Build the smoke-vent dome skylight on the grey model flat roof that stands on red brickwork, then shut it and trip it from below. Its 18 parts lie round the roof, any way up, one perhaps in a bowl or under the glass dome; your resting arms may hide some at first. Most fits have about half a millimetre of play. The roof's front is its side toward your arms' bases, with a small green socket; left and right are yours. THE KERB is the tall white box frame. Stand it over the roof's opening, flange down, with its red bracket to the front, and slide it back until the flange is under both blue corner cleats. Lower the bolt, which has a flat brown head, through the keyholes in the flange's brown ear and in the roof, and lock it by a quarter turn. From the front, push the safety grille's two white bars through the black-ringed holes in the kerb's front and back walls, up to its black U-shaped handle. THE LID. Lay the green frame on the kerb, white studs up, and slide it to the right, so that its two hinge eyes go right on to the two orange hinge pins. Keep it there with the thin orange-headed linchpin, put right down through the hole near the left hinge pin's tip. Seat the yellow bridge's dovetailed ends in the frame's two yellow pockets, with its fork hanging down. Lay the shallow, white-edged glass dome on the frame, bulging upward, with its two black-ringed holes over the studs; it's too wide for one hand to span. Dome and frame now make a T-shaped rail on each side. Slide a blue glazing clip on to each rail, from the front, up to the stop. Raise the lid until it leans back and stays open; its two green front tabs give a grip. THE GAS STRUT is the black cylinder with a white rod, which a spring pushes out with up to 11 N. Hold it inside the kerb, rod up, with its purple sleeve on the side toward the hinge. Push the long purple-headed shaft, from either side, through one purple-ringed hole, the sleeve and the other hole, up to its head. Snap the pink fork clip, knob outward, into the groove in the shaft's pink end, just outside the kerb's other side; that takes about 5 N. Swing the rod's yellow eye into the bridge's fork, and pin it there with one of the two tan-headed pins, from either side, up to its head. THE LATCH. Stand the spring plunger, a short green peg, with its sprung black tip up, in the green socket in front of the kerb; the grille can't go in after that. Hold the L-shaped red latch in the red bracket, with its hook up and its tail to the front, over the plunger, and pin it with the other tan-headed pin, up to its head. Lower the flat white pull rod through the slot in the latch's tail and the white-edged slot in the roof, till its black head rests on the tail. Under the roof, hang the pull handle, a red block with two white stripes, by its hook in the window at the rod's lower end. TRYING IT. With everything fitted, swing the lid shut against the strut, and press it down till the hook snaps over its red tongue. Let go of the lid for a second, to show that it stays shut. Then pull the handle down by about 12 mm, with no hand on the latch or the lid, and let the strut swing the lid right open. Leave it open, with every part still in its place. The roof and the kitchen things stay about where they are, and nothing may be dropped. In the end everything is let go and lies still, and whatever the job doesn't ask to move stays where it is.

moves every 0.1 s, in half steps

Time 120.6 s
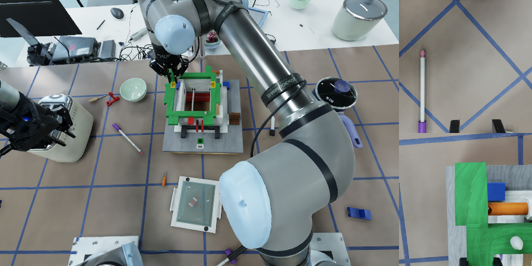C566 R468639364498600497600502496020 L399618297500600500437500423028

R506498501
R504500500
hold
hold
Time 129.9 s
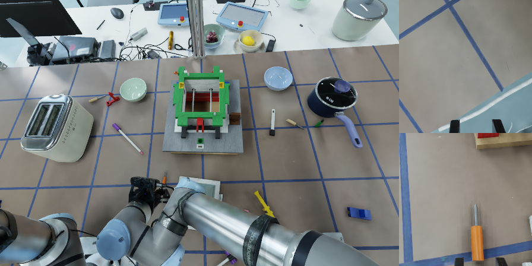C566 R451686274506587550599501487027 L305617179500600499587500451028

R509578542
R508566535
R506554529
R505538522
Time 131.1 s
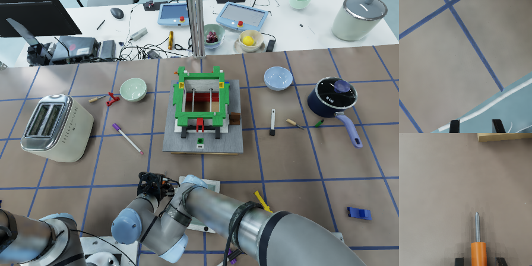C566 R452697280506587549599501488027 L305617179500600499587500451028

hold
hold
hold
R498496499500500500473
R498496499500500500473
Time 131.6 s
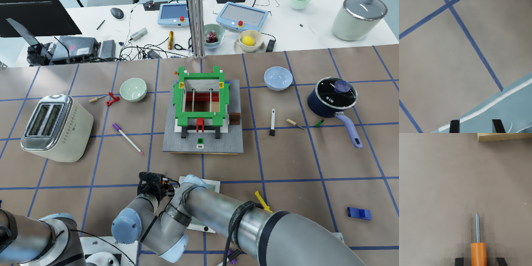C566 R452697280506587549599501488027 L305617179500600499587500451028

R498498499500500500473
hold
R500498500500500500487
R500498500500500500490
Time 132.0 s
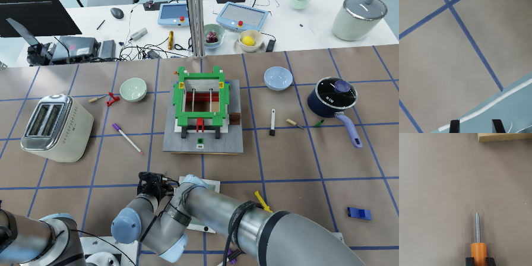C566 R452697280506587549599500488011 L305617179500600499587500451028

R500498500500500500490
R500498500500500500490
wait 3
R500482500
R500466500
R500440500
R500418500
R498398504501510503490
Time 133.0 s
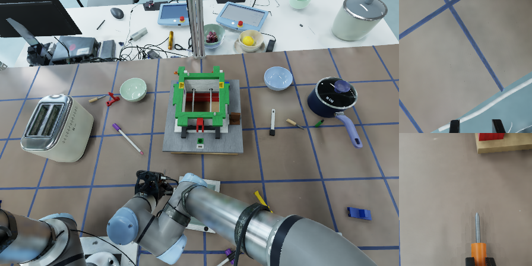C566 R452692280506587549599500488011 L305617179500600499587500451028

R496382509499518506490
R491360520501544518490
R488342530500568529490
R486338540502592538490
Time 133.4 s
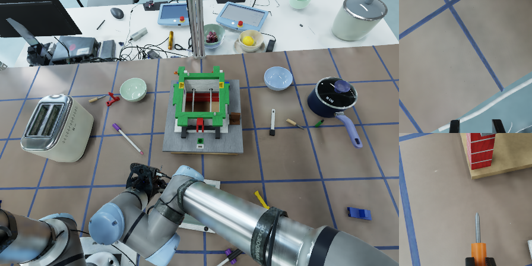C566 R450675282508587548596506472011 L305617179500600499587500451028

R486340549504610544490
R489356552505622546490
R490372555507628547490
R492394556510632549490
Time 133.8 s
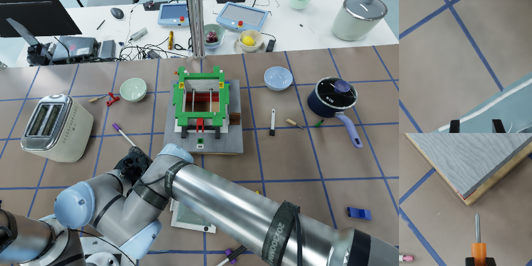C566 R448657288514588545569524432011 L305617179500600499587500451028

R494410557513632548490
R492424569517632548490
R493434581523632546490
R495430610533628548490
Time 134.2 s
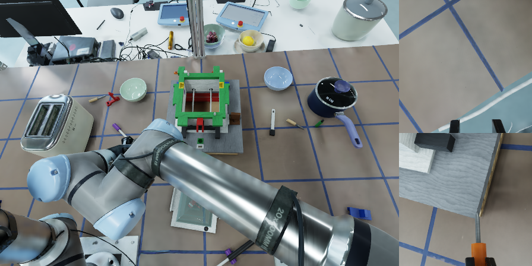C566 R447646296520589541517538409011 L305617179500600499587499451028

R497424635541626550490
R503414665552620550490
R507408684560616552490
R516402697565612555490
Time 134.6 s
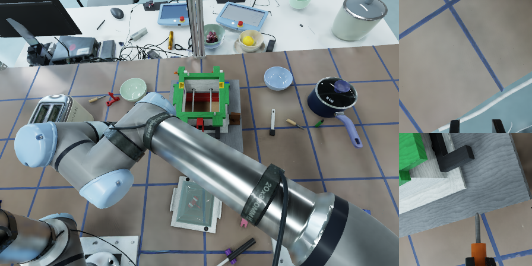C566 R447636314524585548463553424011 L305617179500600499587499451028

R525400703569608556490
R535402704572606558490
R543406701575604561490
R556414693577602562490
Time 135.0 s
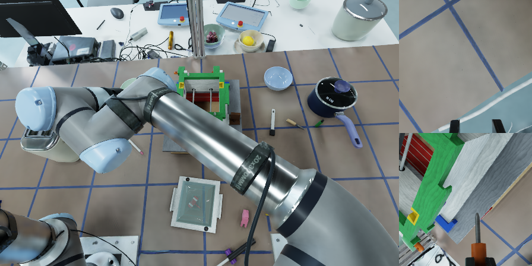C566 R450625335528576558428557460011 L305617179500600499587499451028

R563420686578600565490
R572436672578596565490
R579450662578592565490
R577468642571582560490
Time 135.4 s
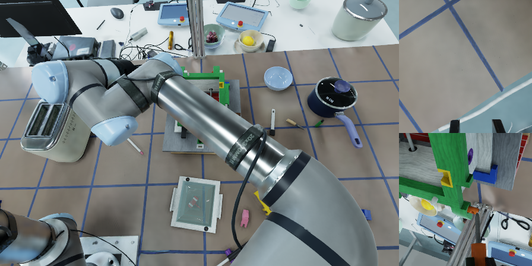C566 R458615359537562569408536517011 L305617179500600499587499451028

R575484623567572555490
R566508599556560546490
R558528580548548538490
R543550555534534527490
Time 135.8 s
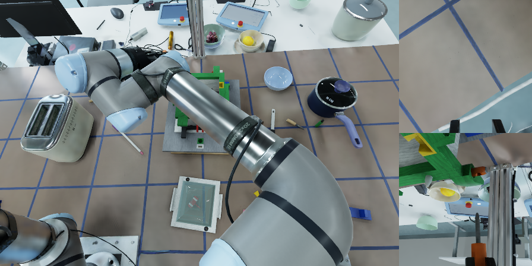C566 R466614372544553573412509547011 L305617179500600499587499451028

R530568536521522516490
R517572521512512508490
R510568511505506504490
R506552507
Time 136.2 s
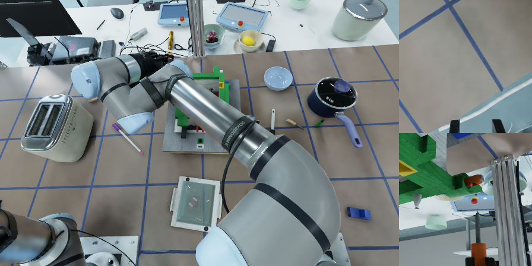C566 R469621375546550573415500553011 L305617179500600499587499451028

R505536504
R504524502
R504518502
R504514502
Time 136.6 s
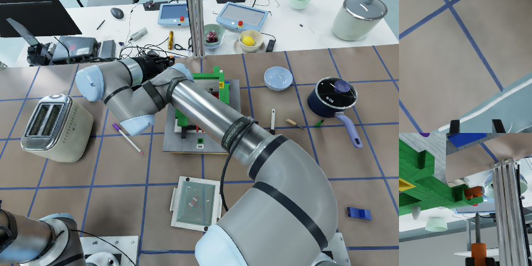C566 R469624375546550573415500553011 L305617179500600499587499451028

R504510502
R502506501
hold
hold
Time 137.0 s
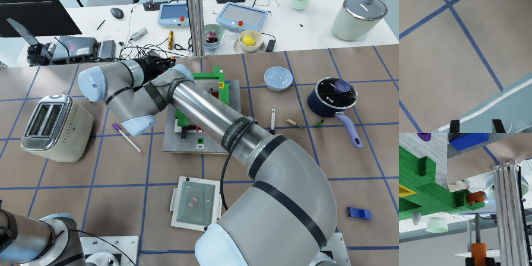C566 R469625375546550573415500553011 L305617179500600499587499451028

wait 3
R501506503503500499490
R501512503
R501512503
R502512501
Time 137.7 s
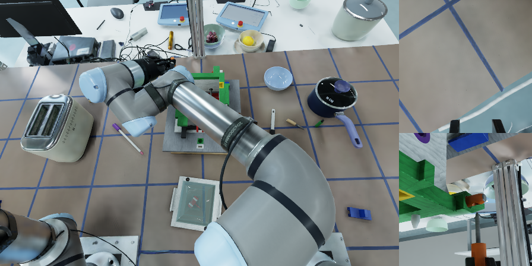C566 R469626375546550573416500554011 L305617179500600499587499451028

R502508501
R502504501
hold
hold
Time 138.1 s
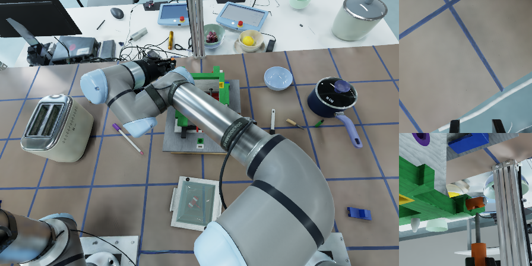C566 R470626376546549573415500553011 L305617179500600499587499451028

R500504500501500498490
R500506500
R500506500
R500508500
R498508499
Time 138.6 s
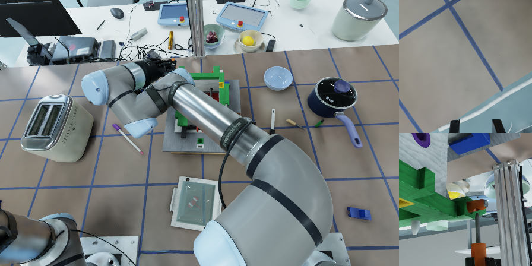C566 R470627376547549574416500554011 L305617179500600499587499451028

R498508499
R498508499
R498508499
R498508499
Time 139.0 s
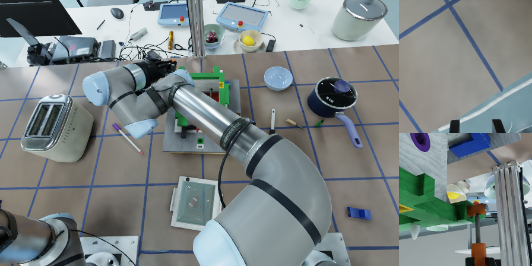C566 R470628376547549574416500554011 L305617179500600499587499451028

R498508499
R498508499
R499508497
R499508497
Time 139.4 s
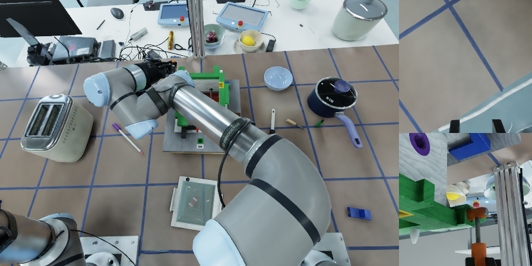C566 R470629376547549574416500554011 L305617179500600499587499451028

R501508498
R500510500
R500510500
R500510500
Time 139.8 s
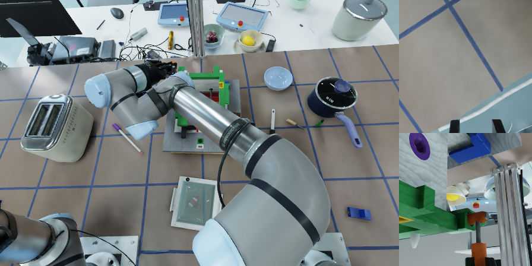C566 R470630376547549574416500554011 L305617179500600499587499451028

R500508500
R500508500
R500508500
R500508500
